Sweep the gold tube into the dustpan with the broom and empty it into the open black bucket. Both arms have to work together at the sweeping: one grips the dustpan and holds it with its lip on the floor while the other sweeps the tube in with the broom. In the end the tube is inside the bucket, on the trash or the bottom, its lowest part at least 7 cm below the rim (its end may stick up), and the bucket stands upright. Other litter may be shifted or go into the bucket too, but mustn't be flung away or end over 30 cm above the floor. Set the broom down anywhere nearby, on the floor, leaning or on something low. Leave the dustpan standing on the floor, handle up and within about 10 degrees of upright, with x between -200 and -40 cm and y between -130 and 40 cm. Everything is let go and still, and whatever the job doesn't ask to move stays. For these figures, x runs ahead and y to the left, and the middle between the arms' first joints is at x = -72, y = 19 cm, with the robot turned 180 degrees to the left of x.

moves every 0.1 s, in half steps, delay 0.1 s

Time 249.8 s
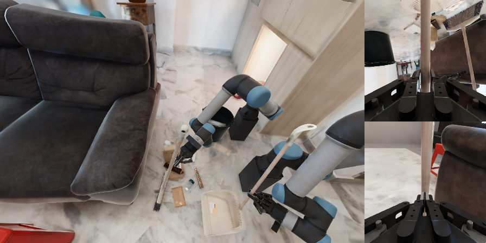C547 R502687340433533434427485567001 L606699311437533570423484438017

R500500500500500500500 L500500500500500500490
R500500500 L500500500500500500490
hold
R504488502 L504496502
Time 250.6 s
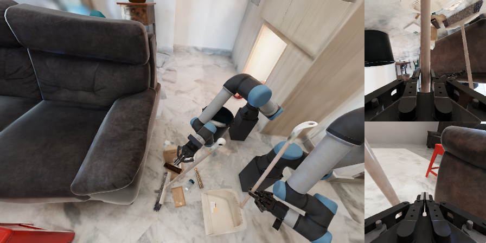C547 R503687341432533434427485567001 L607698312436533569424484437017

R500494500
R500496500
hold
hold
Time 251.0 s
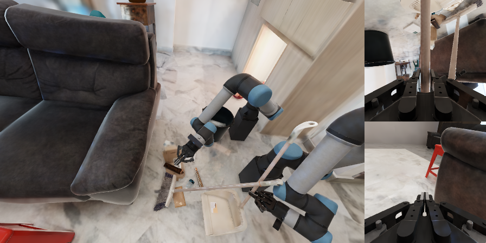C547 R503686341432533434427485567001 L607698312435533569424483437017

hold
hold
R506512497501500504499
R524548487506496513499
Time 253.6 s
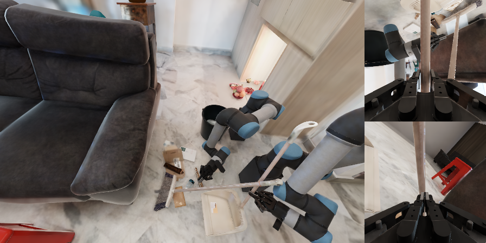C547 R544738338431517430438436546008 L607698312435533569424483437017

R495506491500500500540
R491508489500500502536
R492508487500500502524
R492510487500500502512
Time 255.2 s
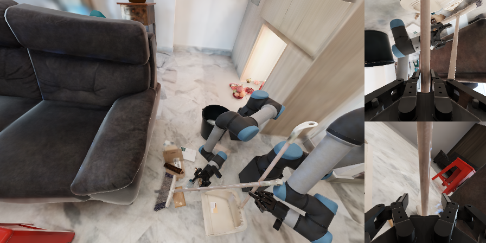C547 R538742330430516430439435546062 L607698312435533569424483437017

R493502493
R495502493
R495502493
R495502495
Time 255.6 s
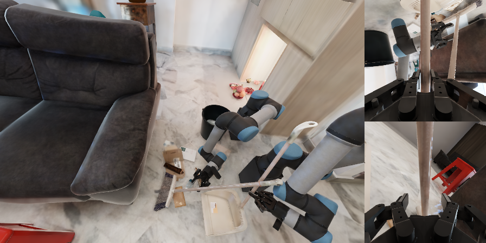C547 R537742329430516430439435546062 L607698312435533569424483437017

R495502495
R495502495
R496502498
R496502498
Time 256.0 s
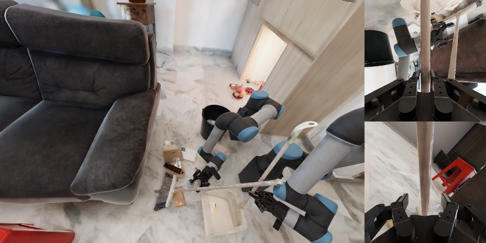C547 R536742328430516430439435545062 L607698312435533569424483437017

R496500498
R495502495
R495502495
R496500498
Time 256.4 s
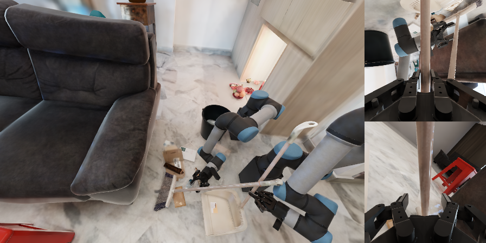C547 R535742327430516430439435545062 L607698312435533569424483437017

R496500498
R496500498
R495500495
R497500496
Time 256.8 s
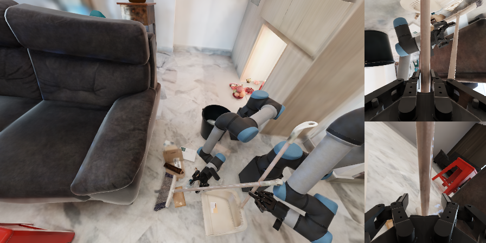C547 R535742327430516430439435545062 L607698312435533569424483437017

hold
hold
R500500500500500500460
R500500500500500500460
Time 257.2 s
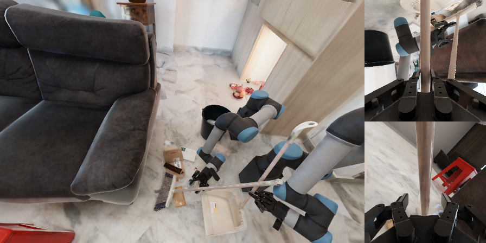C547 R534742326430516430439435545061 L607698312435533569424483437017

R500500500500500500460
R500500500500500500460
R500500500500500500469
R500500500500500500480
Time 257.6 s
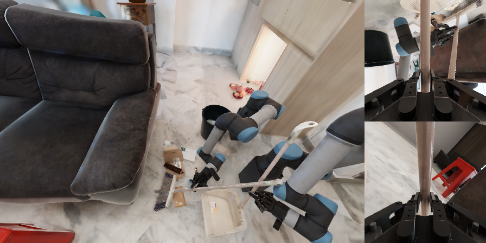C547 R534742326430516430439435545019 L607698312435533569424483437017

R500500500500500500482
R500500500500500500482
R500500500500500500482
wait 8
R500492504
R499482506499502496490
R498460514499502492490
R496442518497502490490
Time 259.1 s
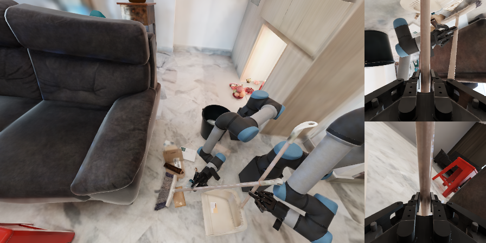C547 R535741327430517430438436546018 L607698312435533569424483437017

R495422526498500486490
R495412528496502483490
R494402532496502481490
R492400531494502483490
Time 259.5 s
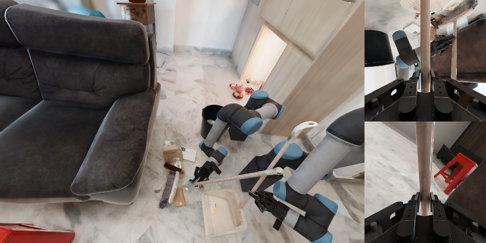C547 R535730331432524431432443547018 L607698312435533569424483437017

R492398533494502483490
R492400531494502483490
R494400532496502483490
R494400533496502483490
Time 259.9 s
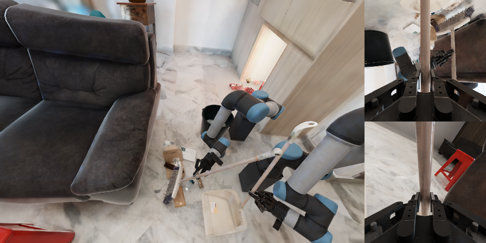C547 R535714337435530431426453549018 L607698312435533569424483437017

R494400533496502483490
R494400533496502483490
R494410530496502485490
R495420528496502487490
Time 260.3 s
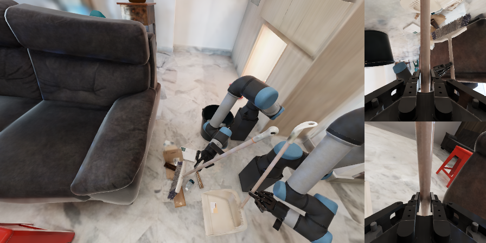C547 R535699342438537431422463550018 L607698312435533569424483437017

R496440520497502492490
R494454515497502494490
R495472507
R495482505
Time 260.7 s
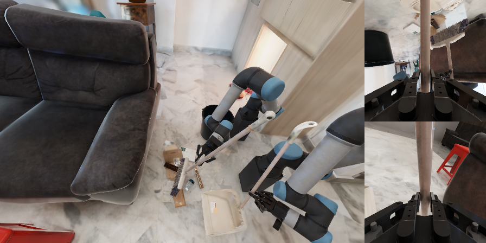C547 R535690345440540431420469551018 L607698312435533569424483437017

R498488504
R498488504
R498488504
R496486501
R498490502
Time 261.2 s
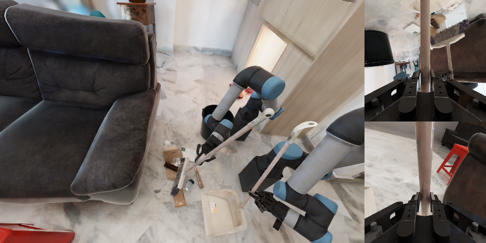C547 R535689346440540431420469551018 L607698312435533569424483437017

R498494502
hold
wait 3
L509532537507512493490
L539592622521540480490
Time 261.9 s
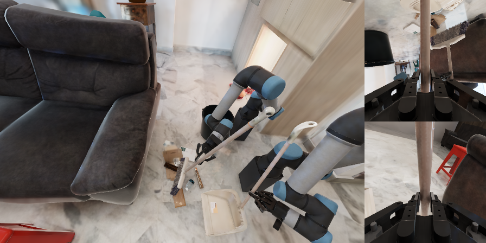C547 R534688346440539431420469552018 L607698312436533569424484437017

L582628694532566468490
L592604679530562471490
L557546594516534484490
L517510526504510497490
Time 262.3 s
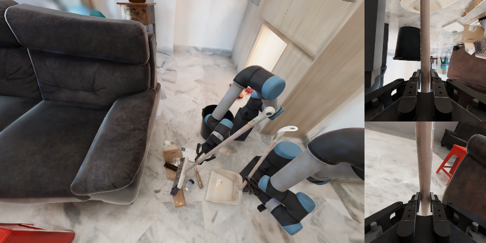C547 R534688346440539431420469552018 L620716340467527591407506464017

hold
hold
hold
R498532520499506496490
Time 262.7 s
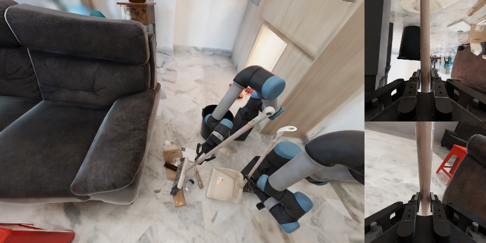C547 R534688346440539431420469552018 L621717342469526591406507467017

R496600566492518485490
R502658611485530476490
R509646606485528476490
R509582558492514487490
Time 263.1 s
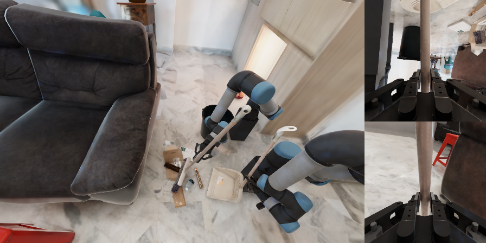C547 R534705358435540435425479562018 L621717342470526592406507467017

R504528517
R504510502
R504510502
R504510500
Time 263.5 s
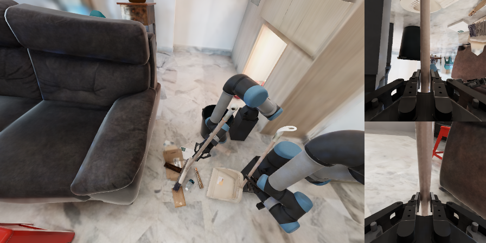C547 R534711363434541437426483566018 L621717342470526592406507467017

R502510500
R502506500
R502504500
hold
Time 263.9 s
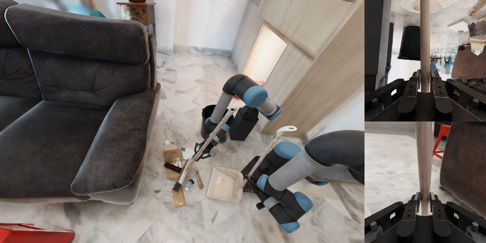C547 R535712363434541437426484566018 L621717342470526592406507467017

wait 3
R500506500 L500504500
R500508500 L500508500
R500516500 L500516500
R500518500 L500522500
R504518499 L500524498
R508514499 L500522498
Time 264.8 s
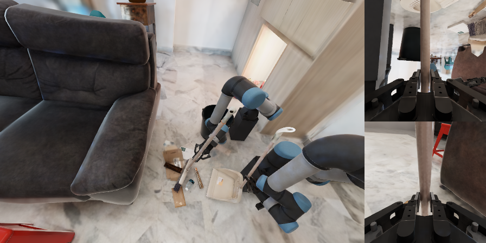C547 R535715363435542437426484566018 L621719342470526592406507467017

R519508496499500496490 L498516498
R525504495499500494490 L498512500
R529500494497500494490 L498508498
R529496494497498496490 L500506498
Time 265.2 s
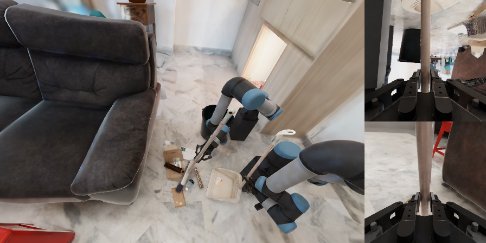C547 R538717363436543437426486566018 L621722342470526592406506467017

R529494496497498496490
R531494498497498496490
R530492500497498496490
R530492500497498496490
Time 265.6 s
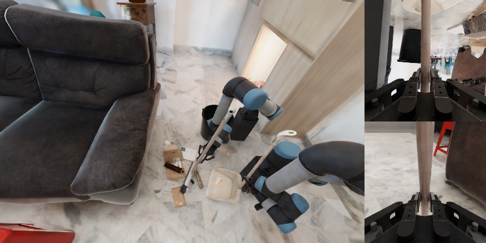C547 R543717363438544436425490566018 L621722342470526592406506467017

R530490500497498496490
R530490500497498496490
R530490500
R528492500497498496490
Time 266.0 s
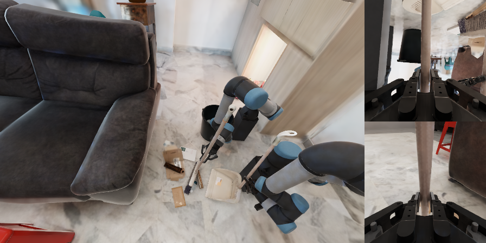C547 R549717363440546434424494565018 L621722342470526592406507467017

R528492502
R530492502497498496490
R530492502497498496490
R530492500497498494490
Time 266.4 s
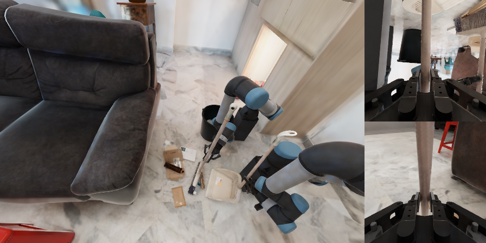C547 R554718364442547433424497565018 L621722342470526592406507467017

R529492498
R529492496497498496490
R529492496497498496490
R531494494497498494490
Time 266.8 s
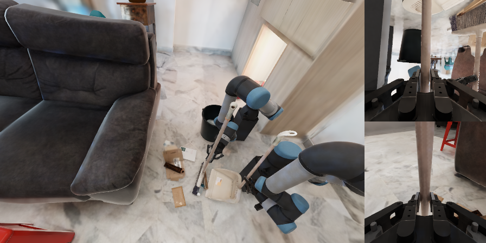C547 R559718364444548432423501564018 L621722342470526592406507467017

R529494494497500496490
R529494492497500496490
R530494490497500496490
R530498488497498496490
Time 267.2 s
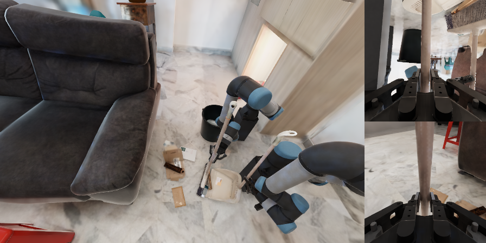C547 R565718364446549431423505564018 L621722342470526592406507467017

R528498487497498496490
R528498487497500496490
R530500488497500494490
R530500488497500494490
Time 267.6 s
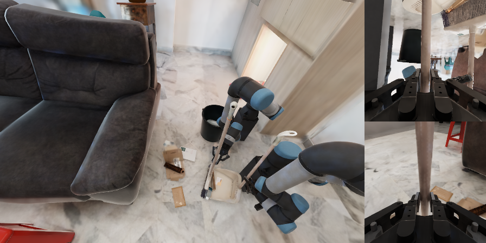C547 R570718362448549430423509564018 L621722342470526592406507467017

R530500488497498494490
R530502488497500494490
R530502488499500494490
R532504488499500494490
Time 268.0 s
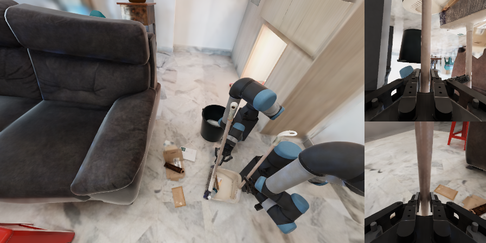C547 R574718360450550429424513563018 L621722342470526592406507467017

R530504488499498494490
R526502489497498494490
R517502492
R513502494
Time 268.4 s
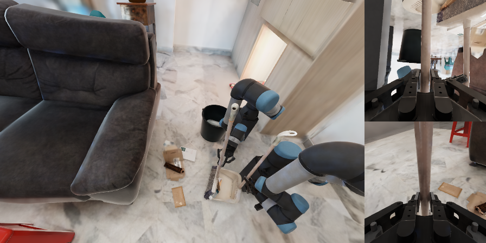C547 R579719358451551429424516563018 L621722342470526592406507467017

R506500497502500502490
R502498500503500506490
R492492503506500515490
R485488506508498519490
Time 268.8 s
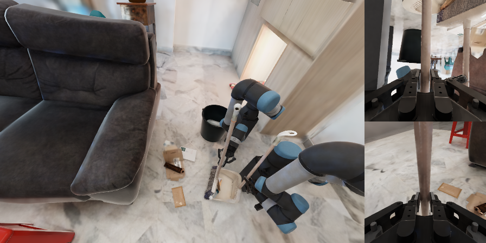C547 R579718358450550429424513564018 L621722342470526592406507467017

R483486506509498521490
R483486506509498521490
R485488504508500517490
R488490502504500513490
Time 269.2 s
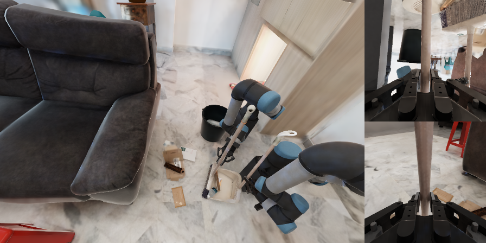C547 R576716359444547432423499563018 L621722342470526592406507467017

R486488498501498506490 L498490502500502502490
R479482493 L498482504
R457470489498492500490 L495462507500508504490
R442458483498488500490 L493448511500512504490
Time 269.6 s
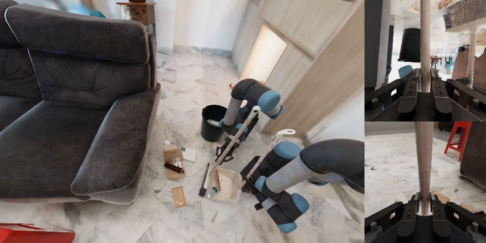C547 R573714359443546432422496562018 L621720342470526592405506468017

R420442480496484500490 L490428515499518508490
R410434477496482500490 L490420515497520508490
R402428476494480497490 L490412517497522510490
R403426474496480498490 L490412517497522510490
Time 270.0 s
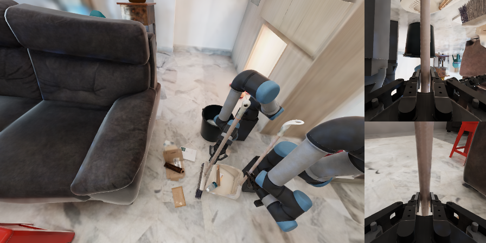C547 R559706355451546426416498554018 L619708344479526594403502478017

R402426476496482500490 L488412517499520510490
R402426476496482500490 L488414515499520510490
R404426476494482499490 L488412517497520510490
R404426476496480498490 L490412517497522510490
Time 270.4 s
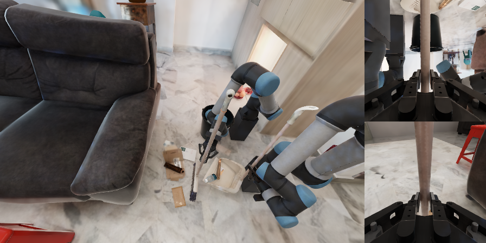C547 R542694351462545419410501543018 L617692347490526596401497490017

R404426476496480500490 L490412517497522510490
R402424476496480500490 L490414517499522510490
R404424476494482499490 L490414517499520510490
R404428478496482498490 L490412517497520510490
